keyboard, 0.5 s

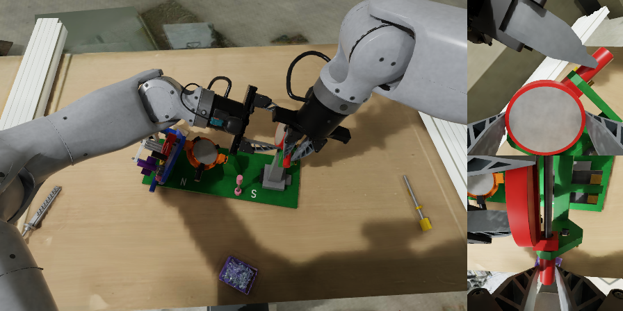R 109 490 251, -30 93 -21, 95 27 -15, 13. L 100 501 316, 96 26 -13, -27 69 -67, 65. Camera 757, 0 89 46, 100 0 0

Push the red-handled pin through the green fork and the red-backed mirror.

R> d2 r6 w1 z24 L> x41
